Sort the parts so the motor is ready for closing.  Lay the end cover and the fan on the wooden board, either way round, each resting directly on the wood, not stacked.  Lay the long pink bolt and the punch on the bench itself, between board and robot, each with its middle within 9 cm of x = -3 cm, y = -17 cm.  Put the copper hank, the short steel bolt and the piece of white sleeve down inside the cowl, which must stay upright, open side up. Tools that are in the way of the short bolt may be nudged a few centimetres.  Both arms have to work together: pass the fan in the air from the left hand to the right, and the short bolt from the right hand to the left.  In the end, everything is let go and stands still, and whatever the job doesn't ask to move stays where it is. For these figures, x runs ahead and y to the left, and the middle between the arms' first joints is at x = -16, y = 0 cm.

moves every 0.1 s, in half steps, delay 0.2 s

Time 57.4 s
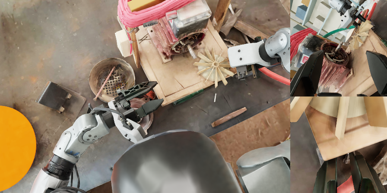C579 R567661300475597499490499599014e589602257 L510630277589498546526585454057e448630216

R501486517506502500500
R503486518506502500500
R501488517506502500500
R501486517508502500500
R501486517508500500500
R501486517506500500500
R500484519508500500500
R500486519508502500500
R501488517506502500500
R500486519508502500500
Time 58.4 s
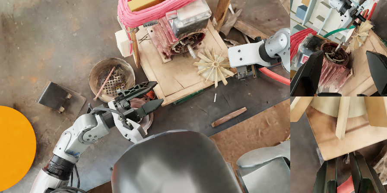C579 R568661300475597499490499599014e589602257 L510630277589498546526585454057e448630216

R500486519506502500500
R501486517506502500500
R500486519506502500500
R503488518506502500500
R503488518506502500500
R501488517506500500500
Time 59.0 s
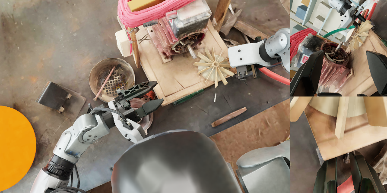C579 R567661301475597499490498599014e589602257 L510630277589498546526585454057e448630216

R502488515506500500500
R502488515506500500500
R501488517506502500500
R501486517506502500500
R501486517506502500500
R502490520506502500500
R502494520506502500500
R502496520506500500500
R502496520507500498500
R502496520507500498500
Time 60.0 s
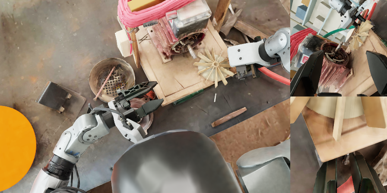C579 R567661301474596499490499600014e589602258 L510630277589498546526585454057e448630216

R502496520507502498500
R503498518506502500500
R503500518
R503502516
R502498520507500498500
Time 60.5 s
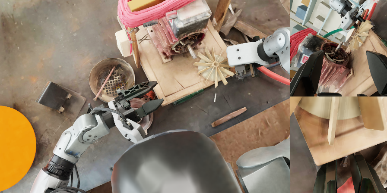C579 R567663302474596499490498599014e589603258 L510630277589498546526585454057e448630216

R504498520507500498500
R504500520507502498500
R505500518507502498500
R503500516505504497500
R504500514505504497486
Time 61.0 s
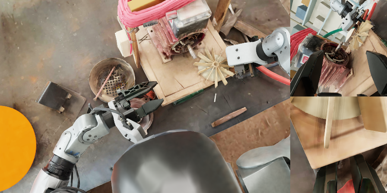C579 R567663302474596499489498599014e588604259 L510630277589498546526585454057e448630216

R504500514504504499486
R503500516506504500500
R504500514506502500500
R504500514506504500500
R504500514506504500496
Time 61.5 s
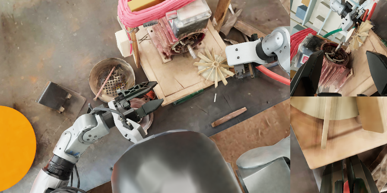C579 R567663302474597499488498599005e588604259 L510630277589498546526585454057e448630216

R504500514504504499496
R504500514504504499496
R505500512504504499496
R505500512505504497496
R503500511505504497496
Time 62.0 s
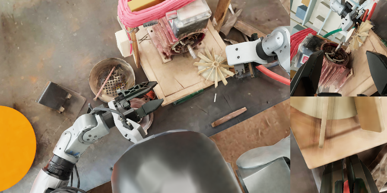C579 R566663303474596499488498599005e588604259 L510630277589498546526585454057e448630216

R505500512505504497496
R505500512504502499496
R505500512504502499496
R507488511506504500496
R510476509508504500496 L501500498499500497500
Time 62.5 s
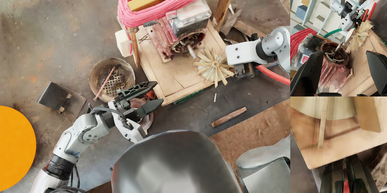C579 R566663303474596499488498599005e588604259 L510630277589498546526585454057e448630216

R510464507508504502497
R505456510509504505497 L499498497
R502452515510502507497 L499498497497500497500
R499452516510500507497
R497450518512498508497 L501498496
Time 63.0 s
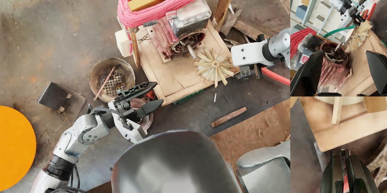C579 R570660301474596500491497600005e590601257 L510631277588498547526584453057e448631216

R495450517512498508497 L501498496499500497500
R493448517510498509497 L499498496497500495500
R493448517510498509497
R495448515510496507497 L499498497
R498448514510496507497 L499498497
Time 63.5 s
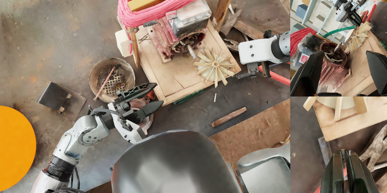C579 R569652301469595503491494599005e591596255 L510630276589497546528583452057e448631215

R495456515510498507497 L499500497499500497500
R487460515509494511497 L499498497497500495500
R479460512510490516497 L499496496496500492500
R476458509509486518497e497484501 L499498496496500492500
R477458507509486519497e497484503 L499500496495500494500
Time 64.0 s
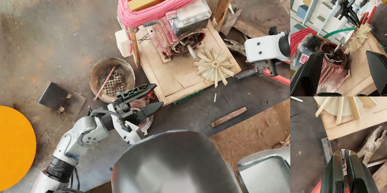C579 R568646300463593502487492599005e592593254 L510630275588496546529582451057e448631214

R475464505509486519497 L497498495495500494500
R470470501506486521497 L497500495494500492500
R470472501507486519497 L498498493494500492500
R470472503507486519497 L500498494494502492500
R470474501509488518497 L500498494496500492463
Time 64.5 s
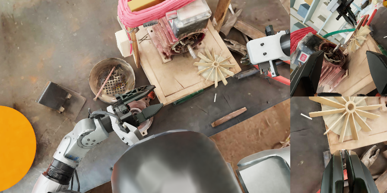C579 R562642298450587497477490597005e592592254 L510630274588494547533579448057e448631213

R468476501509488518497 L500498494496502492463
R470478497507488517497 L498500493496500492476
R465478497509486519497 L498498493494500492495
R473480500508488515497e496494505 L498498493495500494500
R473482498508490515497e496490505 L499498496495500494500
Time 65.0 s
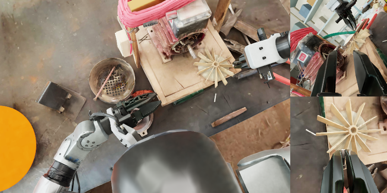C579 R556640295440580493470486594005e592594253 L509630273588491546536576446020e448631212

R474484496506492514497 L500498494497500495500
R469484492505492516497 L500498494495500494500
R467482492506490514497 L500496492498502493500
R467484492506490514497 L500496492496502492500
R471484497508492515497 L500498494497502495500
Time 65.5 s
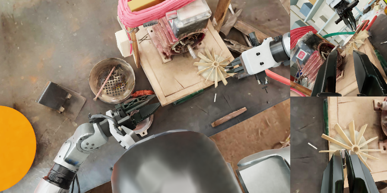C579 R550639291434574488464483592004e592594253 L509630272588490547538573444020e448631211

R474482496508492515497 L497500495495500494500
R475482494508492513497 L498500493495500494500
R471480493508492515497 L498500493495500494500
R467480492508492515497 L498500493497500495500
R466480494508492515497e499496504 L500498494497500495500
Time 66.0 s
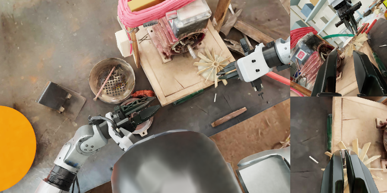C579 R545638287428568483460479589004e592595253 L509630271588488547541571442020e448631210

R469480492508492515497 L498498493495500494500
R480484498505494510497 L499500496
R478484497507494511497 L500498494
R475484494507494513497 L502498494497502495500
R469482490507492513497 L500496494497502495500
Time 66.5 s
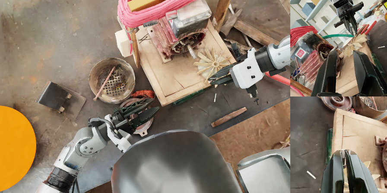C579 R540637284424562480457475587004e592595253 L508630270587487547542569441020e448630209

R472482489507492513497 L500498494497500495500
R472482489507492513497 L500500494495500494500
R470482489508492513497 L500500494495500494500
R475486492507494511497 L500498494497502495500
R475486492507492511497 L500498494497502495500
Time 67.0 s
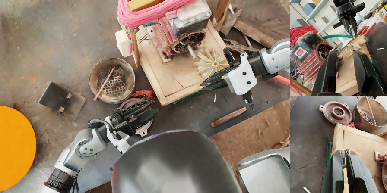C579 R533634279419554476454470584004e592597253 L508630269587485547544566439020e448630208

R475486492508492513497 L500498494497500495500
R472484489508490515497 L498502493495500494500
R472484489508490515497 L498502493495500494500
R470482489508490515497 L500498494497500495500
R476484490508492513497 L499500496
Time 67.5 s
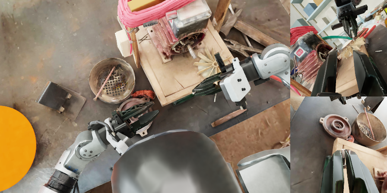C579 R528633276417547471453465581004e592599253 L508630268587483547546564438020e448630207

R476484490508492513497 L499500496497500497500
R474484490508490513497 L499500496497502495500
R471482487508490515497 L500500494495502494500
R473484487508490515497 L500502494495500494500
R474484488508490515497e492530504 L502500494
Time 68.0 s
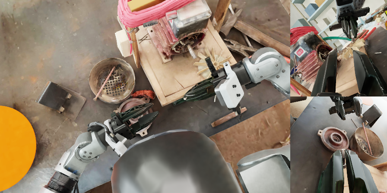C579 R523630272414539466451459577004e591603253 L508630267586482547547562437020e448630207

R481486494507492511497 L501498496
R483488495508494509497 L501496496499502497500
R484488497508494509497 L501498496
R481486494507494511497 L502500494497502497500
R483488495505494510497 L502500494
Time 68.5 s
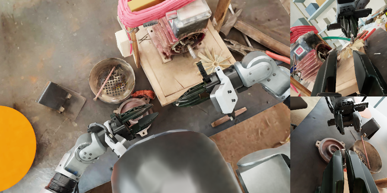C579 R518629268413532462451454574004e590608254 L508630267586481548549560436020e448630206

R485488495506494508497 L502500494
R486488498508494509497 L501500496
R486488498508494509497 L501500496499500497500
R487490496506494508497 L502500494
R489490496506496506497 L502500494
